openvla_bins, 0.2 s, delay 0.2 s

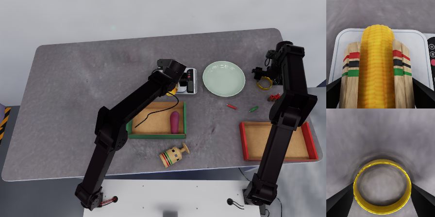R 492 -127 968, 9 31 95, 95 25 -17, 67. L 32 -141 942, 6 -26 96, 100 1 -6, 75. Camera 878, -5 -41 -91

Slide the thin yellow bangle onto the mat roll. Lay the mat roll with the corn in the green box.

128 128 128 128 128 128 163 128 128 128 127 127 128 171
